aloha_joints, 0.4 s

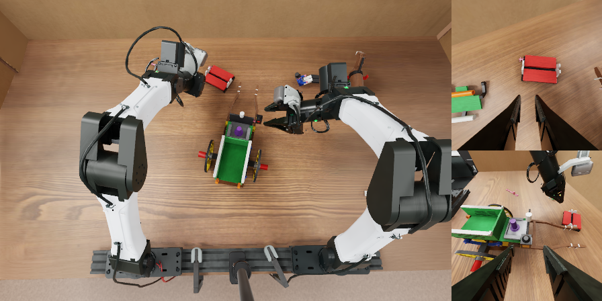R joints 2 109 72 -36 -59 -70, 378 -96 143, 12 86 -50, 99 -15 -1, 46. L joints -12 127 92 -17 12 11, 544 110 78, 55 -32 -77, -45 -89 4, 24. Camera 59 26 791, 32 0 -95, -2 -100 0
[-0.206, 2.216, 1.600, -0.295, 0.202, 0.199, 0.26, 0.043, 1.900, 1.249, -0.636, -1.026, -1.228, 0.50]

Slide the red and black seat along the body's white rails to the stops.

[-0.192, 2.331, 1.755, -0.264, 0.251, 0.270, 0.26, 0.043, 1.900, 1.249, -0.636, -1.026, -1.228, 0.51]
